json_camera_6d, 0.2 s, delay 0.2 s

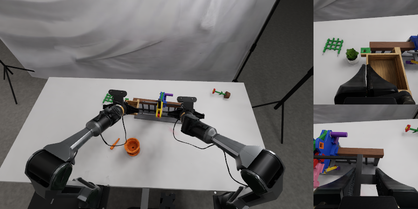R 134 31 853, 5 -20 98, 100 8 -4, 33. L -156 6 864, 8 -17 98, 99 10 -7, 3. Camera 910, 0 -57 -82
{"right": {"position": [0.134, 0.031, 0.853], "rotation": [0.076, -0.977, -0.199, 0.996, 0.085, -0.038], "gripper": 0.033}, "left": {"position": [-0.156, 0.006, 0.864], "rotation": [0.083, -0.980, -0.181, 0.993, 0.096, -0.067], "gripper": 0.003}}

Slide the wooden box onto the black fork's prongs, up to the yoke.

{"right": {"position": [0.135, 0.031, 0.853], "rotation": [0.076, -0.977, -0.199, 0.996, 0.085, -0.038], "gripper": 0.019}, "left": {"position": [-0.148, 0.007, 0.860], "rotation": [0.078, -0.978, -0.192, 0.993, 0.093, -0.071], "gripper": 0.000}}
